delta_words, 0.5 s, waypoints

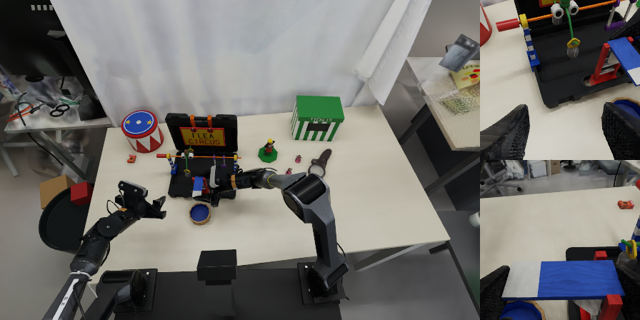R -146 823 414, -93 36 3, 4 2 100, 82. L -282 756 344, 25 64 72, 95 0 -33, 60. Camera 950, 0 84 54, 100 0 0

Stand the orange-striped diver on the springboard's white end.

R down 1 tipright 1 open 15 L right 0 tipaway 0 open 1
